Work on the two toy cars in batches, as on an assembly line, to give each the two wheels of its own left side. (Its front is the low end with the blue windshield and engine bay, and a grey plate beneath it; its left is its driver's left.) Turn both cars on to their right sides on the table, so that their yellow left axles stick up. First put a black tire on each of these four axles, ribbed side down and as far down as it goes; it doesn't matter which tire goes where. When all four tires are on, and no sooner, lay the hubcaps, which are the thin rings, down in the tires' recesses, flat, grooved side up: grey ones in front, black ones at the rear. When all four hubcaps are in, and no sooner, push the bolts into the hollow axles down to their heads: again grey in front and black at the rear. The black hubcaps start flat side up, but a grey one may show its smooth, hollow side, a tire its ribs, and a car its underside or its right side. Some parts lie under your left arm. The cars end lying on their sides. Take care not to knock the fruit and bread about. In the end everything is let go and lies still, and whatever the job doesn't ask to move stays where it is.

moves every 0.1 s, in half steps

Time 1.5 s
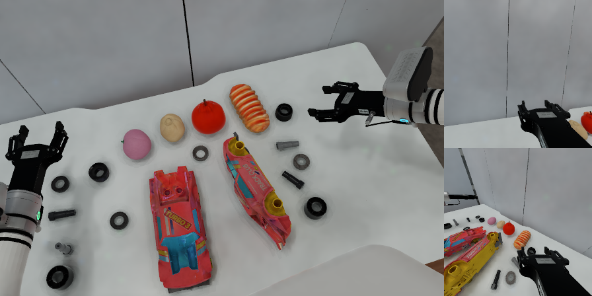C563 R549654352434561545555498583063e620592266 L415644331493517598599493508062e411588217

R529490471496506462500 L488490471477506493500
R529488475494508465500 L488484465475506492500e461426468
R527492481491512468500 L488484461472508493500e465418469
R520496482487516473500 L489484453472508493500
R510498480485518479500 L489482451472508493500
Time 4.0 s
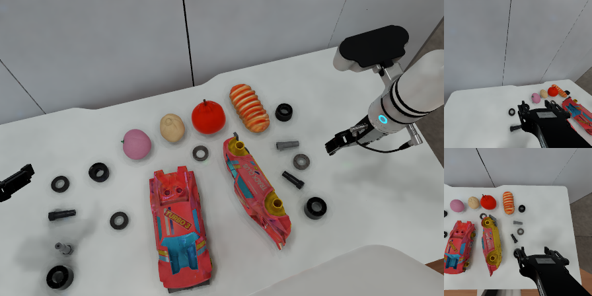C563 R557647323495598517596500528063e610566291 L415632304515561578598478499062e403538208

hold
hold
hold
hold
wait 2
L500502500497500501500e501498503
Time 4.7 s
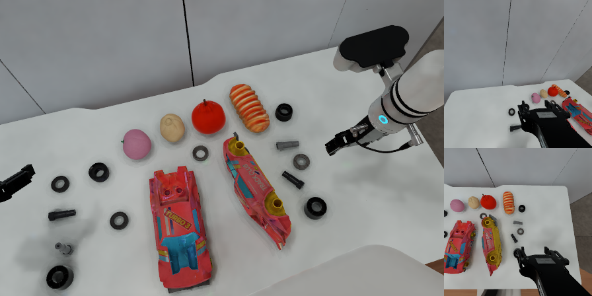C563 R557647323495598517596500528063e610566291 L415633304515562577598478499062e402538208

L501506503496498500500e500500504
L504510506496498500500e500504506
L508516507492498499500e496510509
L513522511490496498500e497514512
L512524513488498502500e496518516
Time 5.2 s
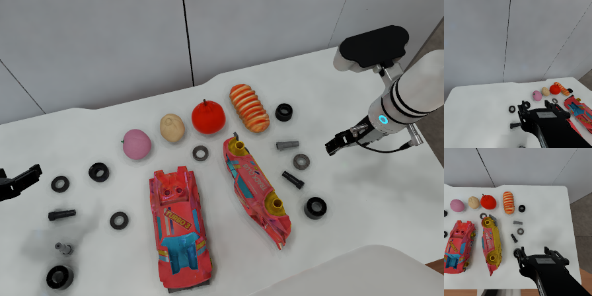C563 R557647323495598517596500528063e610566291 L416637306513567573597478504062e402541210

L518530509486494499500e496520516
L518528509485498505500e497524518
L523532502480494501500e498524523
L525530503479492498500e498526523
L530528501481494499500e499528525
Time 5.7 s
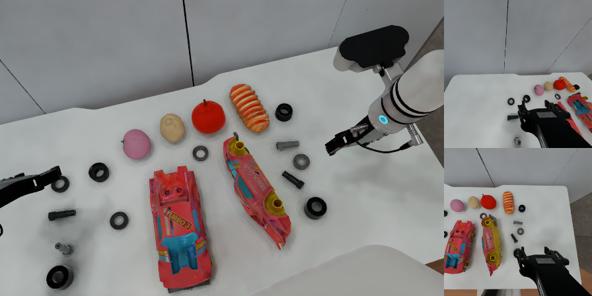C563 R557647323495598517596500528063e610566291 L421644307508578562597480512062e401547215

L529526492478494500500e501528526
L530522488478496502500e502528527
L532520485478494502500e503530529
L532516478478494502500e503530529
L531510476478496502500e506528528
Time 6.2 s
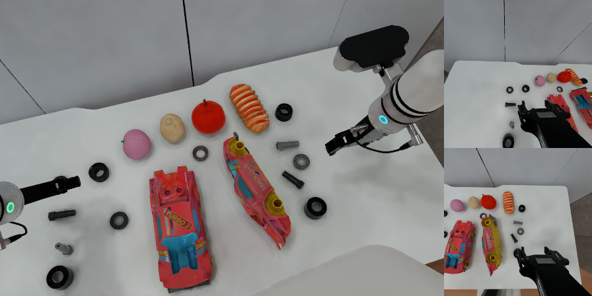C563 R557647323495598517596500528063e610566291 L428649303504589546597485521062e402554222

L527508470478496502500e508526529
L525504469479496505500e508526529
L524500466479498505500e510524530
L521498468480498503500e511522528
L518496466481498503500e509520525
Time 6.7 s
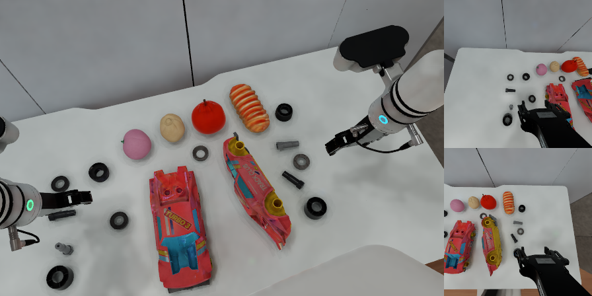C563 R557647323495598517596500528063e610566291 L433649295499596529596493527062e404560228

L514494469483498504500e510518523
L514492471485500505500e509516521
L510492474488500504500e508514518
L507492477490500503500e507510514
L505494483492500503500e505508510
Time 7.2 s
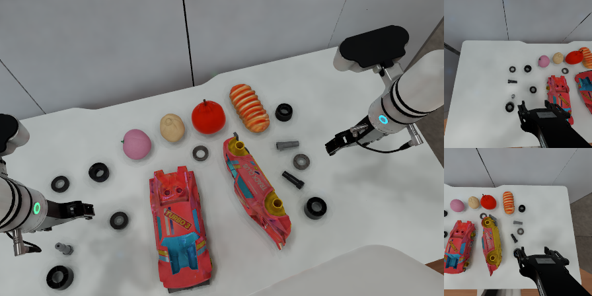C563 R557647323495598517596500528063e610566291 L435647288496598518596499528062e406564232

L504496491e505504509
Le502502505
hold
hold
hold
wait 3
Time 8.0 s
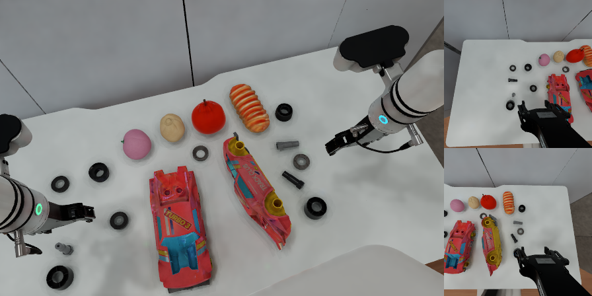C563 R557647323495598517596500528063e611567291 L435647287495598517596500528062e406564233

R491504494494512510467
R483508489488522519467
R484512487483528521479
R481512484483528521500
R481512484481528521500
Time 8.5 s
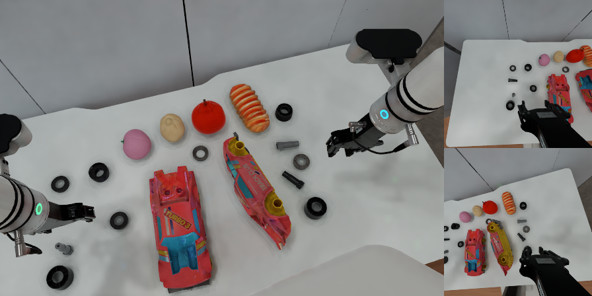C563 R552649320482598508598518507031e613570288 L436647287495598517596500528062e406564233

R481512484481526521500
R480512486479528520500
R481512484477526519500
R480512486478526517500
R480512486478526517500
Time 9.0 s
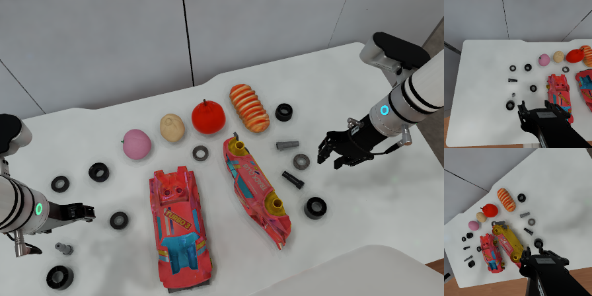C563 R547651316466594496592533480031e615576285 L436647287495598517596500528062e406564233

R478510485476526516500
R480512486474526516500
R480510486474524516500
R481512484474524516500
R481510484473524515500
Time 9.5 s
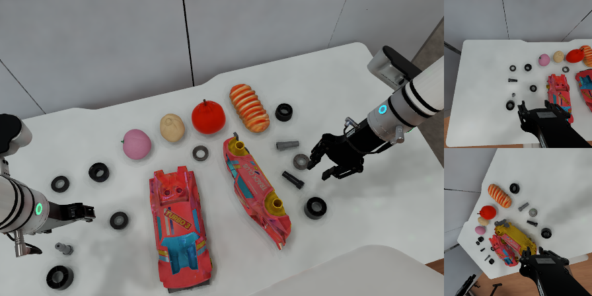C563 R543653312451586485580537453031e614581283 L436647287495598517596500528062e406564233

R481512484471524512500
R478510485470522512500
R476510484470522512500
R477508487470520512500
R478508485470520512500
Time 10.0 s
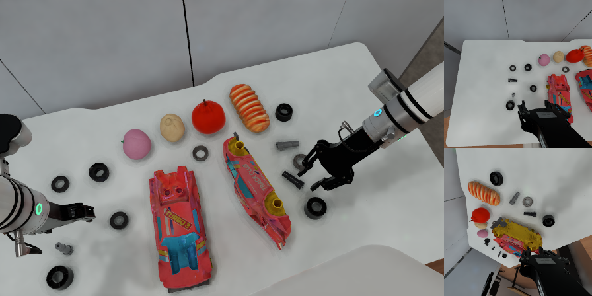C563 R538656309438574474564529429031e611587283 L436647287495598517596500528062e406564233

R478510485468520511500
R476510484468518511500
R484506492481510505500
R486504492483506504500
R484504492479508505500
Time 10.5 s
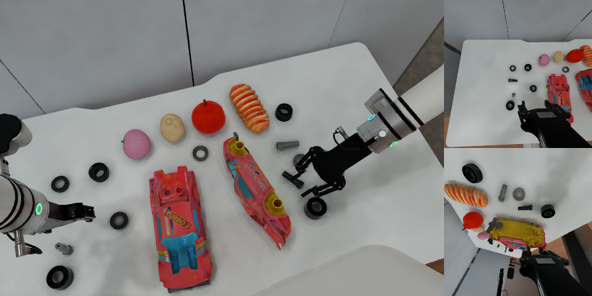C563 R534657306430564467553516417031e605591284 L436647287495598517596500528062e406564233

R485506488477510504500
R485504490479508505500
R487506490479508505500
R484506492479508505500
R488504493484506502500
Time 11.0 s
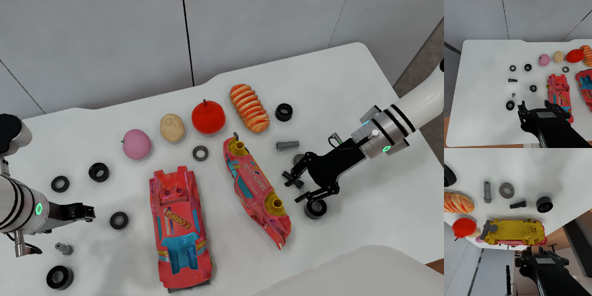C563 R531659304425555462546502411031e598593288 L436647287495598517596500528062e406564233

R491500494493502502500
R494500498
hold
hold
hold
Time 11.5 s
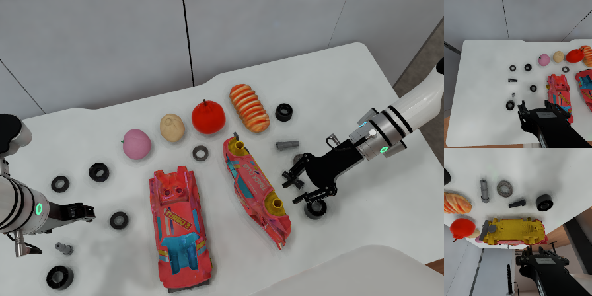C563 R530659304425553461546500411031e596593288 L436647287495598517596500528062e406564233

hold
R491516494
R486528492
R485530490
R488520493
R488514493
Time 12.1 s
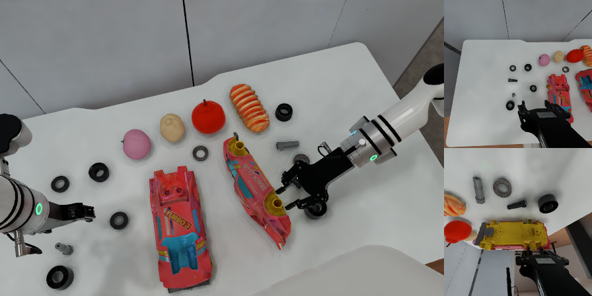C563 R527664302425553461546500411031e593595288 L436647287495598517596500528062e406564233

R487512495
R488510493
R490510492
R494508493
R493508495
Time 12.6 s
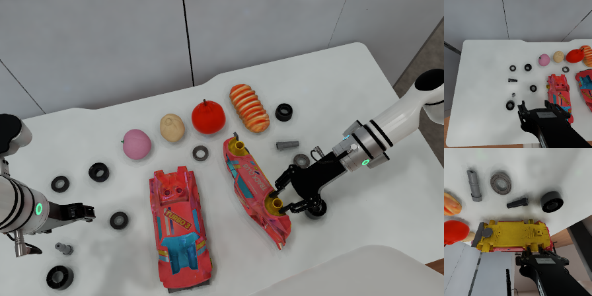C563 R525666301425553461546500411031e592596287 L436647287495598517596500528062e406564233

R491508494
R493506495
R499504497
hold
hold
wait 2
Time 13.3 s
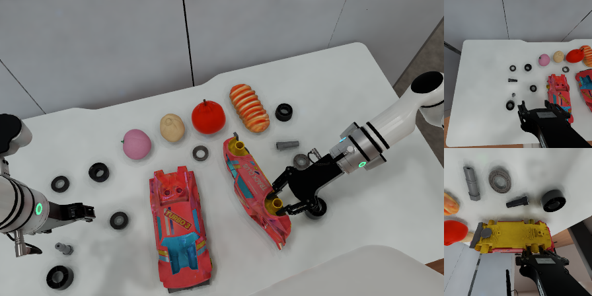C563 R523666300425553461546500411031e592597287 L436647287495598517596500528062e406564233

R503502499500500500470
R500502500500500500470
R500500500498500499481
R500500500500500500481
R501502498501500498481
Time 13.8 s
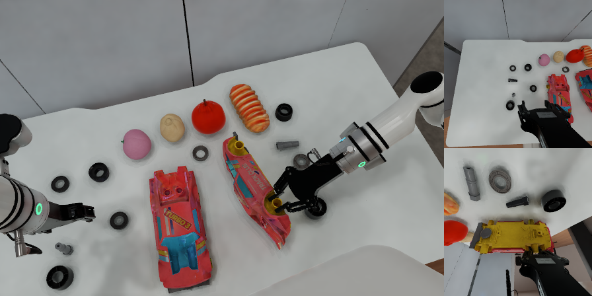C563 R523667300425553461546500411020e592597287 L436647287495598517596500528062e406564233

hold
hold
hold
hold
R504468500503486493490
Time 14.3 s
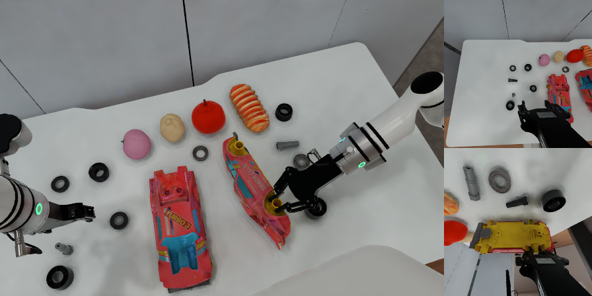C563 R524666300427555460547499412020e592596287 L436647287495598517596500528062e406564233

R504438500508472486490
R503432508516464487490
R507446509516464487490
R523464511513466488490
R531474514514466491490
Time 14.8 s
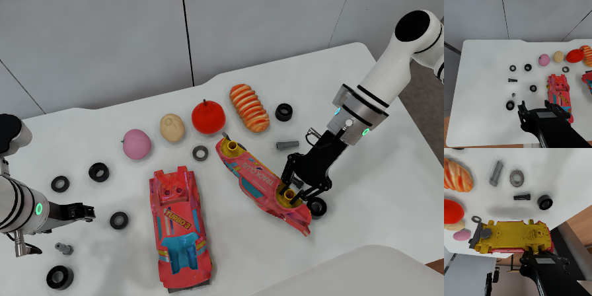C563 R530655300449568448571499430020e587585296 L436647287495598517596500528062e406564233

R536482517515466489490
R536484517517466490490
R538488517517466490490
R541490516518466492490
R539490515517466494490
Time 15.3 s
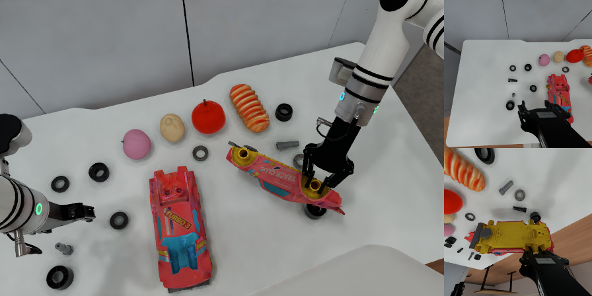C563 R542654304474580447589500455020e581576300 L436647287495598517596500528062e406564233

R542492514519466495490
R542494514519468495490
R544496515520466497490
R544498515520466497490
R542498514520466497490
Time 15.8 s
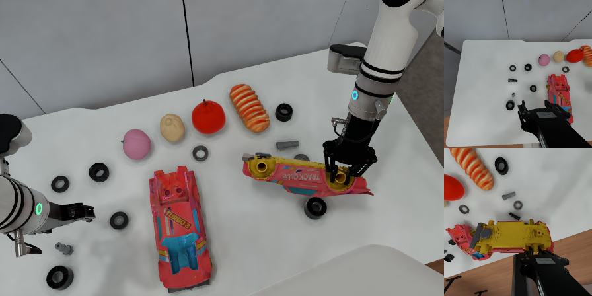C563 R554653308493590457599500484020e588572300 L436647287495598517596500528062e406564233

R542498514522468500490
R542498514521468502490
R544498513521468502490
R544498513523468502490
R544500513522468504490
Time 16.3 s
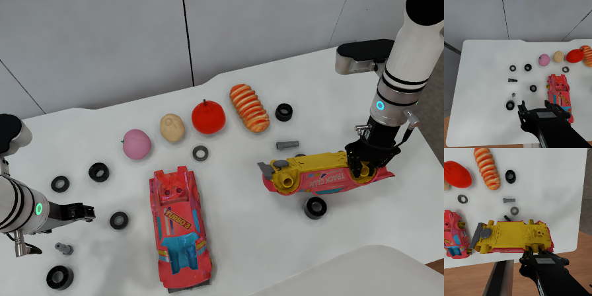C563 R565653312503597475599501514020e601569296 L436647287495598517596500528062e406564233

R544500513522468504490
R542500512522468504490
R542500512521468506490
R545502511520468508490
R545502511520470508490
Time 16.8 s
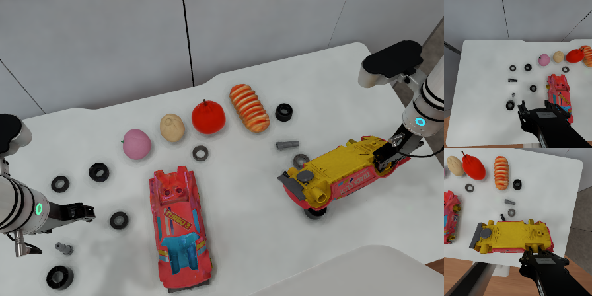C563 R577654316502600496590500544020e616566286 L436647287495598517596500528062e406564233

R546504509520470510490
R545506511520470510490
R546510508518472509490
R542510508517470511490
R540514507516472515490
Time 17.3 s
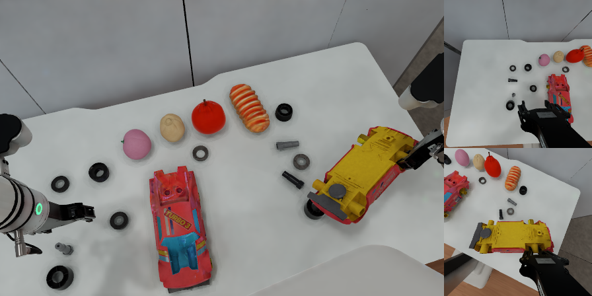C563 R588656320492599513572497570020e629564271 L436647287495598517596500528062e406564233

R539518505516472515490
R533528502513474516490
R527534502512474518490
R513538501512474520490
R503542499510474519490
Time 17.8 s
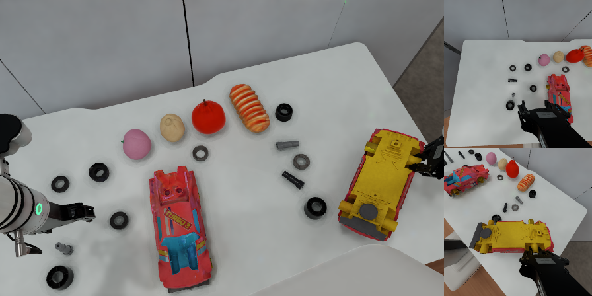C563 R596664321474595520548495588020e634569257 L436647287495598517596500528062e406564233

R493544497509474521490
R487540499507478520490
R486528499504488517490
R484520502503490514490
R486516503503490510490
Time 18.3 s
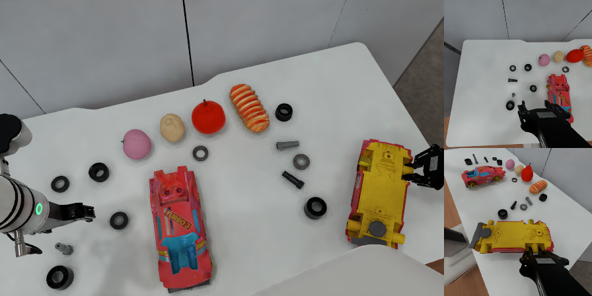C563 R596673320461590518531494595020e632580255 L436647287495598517596500528062e406564233

R488516504501494509490
R484510507503494510490
R487510506503494508490
R487508506503494508490
R487508506502494507490
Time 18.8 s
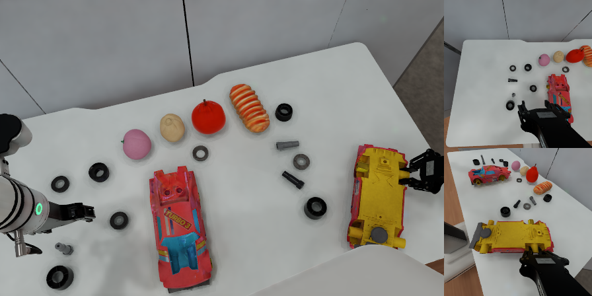C563 R596678320456588517525494597020e629584257 L436647287495598517596500528062e406564233

R487506506502494507490
R487500506502498505490
R489496506
R491494507
R491494505
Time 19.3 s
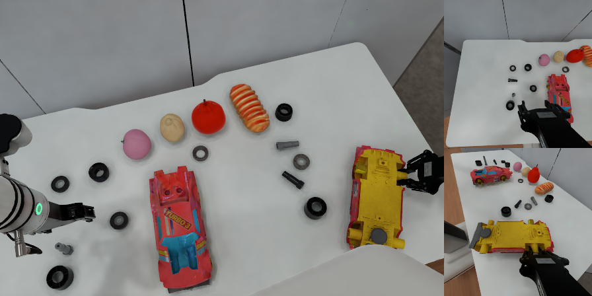C563 R595679320454587516524495597020e628586258 L436647287495598517596500528062e406564233

R491494505
R491494505
R494496504
R495498502
hold
